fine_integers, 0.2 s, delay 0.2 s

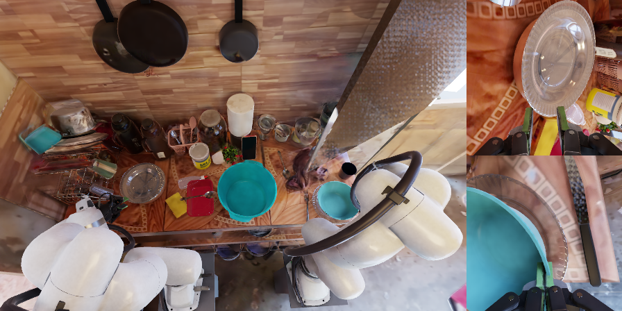R 252 -556 73, 11 33 -94, -27 -90 -35, 5. L 301 545 132, 61 -29 -74, 66 -32 68, 32. Camera -91 28 1210, 49 0 -87, -5 -100 -2
25166,-55555,7344,-27593,4048,-822,474,30125,54497,13241,20867,13122,5130,3183

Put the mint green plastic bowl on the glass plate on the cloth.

25740,-55640,7560,-27835,3776,-1114,4,30105,54491,13233,20852,13122,5139,3203
